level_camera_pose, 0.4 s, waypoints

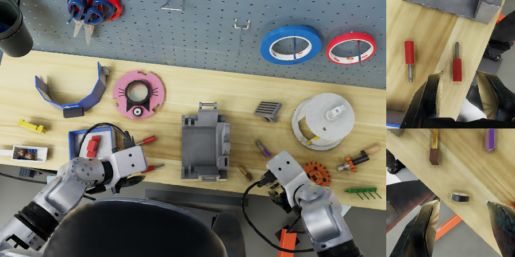R 189 758 52, -21 94 27, 80 0 60, 46. L -118 760 89, 53 83 16, 29 0 -96, 34. Camera 811, 0 97 23, 100 0 0
R547689263479594527580500560046 L471690272553583516529500404034

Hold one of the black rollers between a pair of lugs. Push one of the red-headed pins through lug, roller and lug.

R547690263480594528582500557046 L471692272553583516529500404034
